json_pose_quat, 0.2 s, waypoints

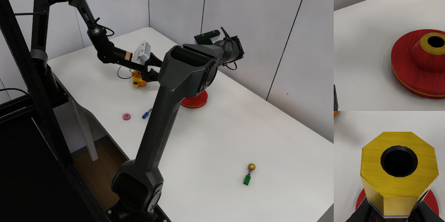R 432 -29 154, 8 69 -72, 99 -11 1, 22. L 383 98 99, 75 -53 -41, -58 -82 0, 83. Camera -134 -582 702, 45 57 -69, 78 -62 0
{"right": {"position": [0.432, -0.029, 0.154], "rotation": [0.248, -0.689, -0.619, -0.282], "gripper": 0.022}, "left": {"position": [0.383, 0.098, 0.099], "rotation": [0.165, 0.800, -0.253, 0.518], "gripper": 0.083}}

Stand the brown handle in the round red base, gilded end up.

{"right": {"position": [0.445, -0.019, 0.173], "rotation": [0.287, -0.675, -0.593, -0.331], "gripper": 0.012}, "left": {"position": [0.379, 0.095, 0.097], "rotation": [0.167, 0.802, -0.254, 0.514], "gripper": 0.084}}
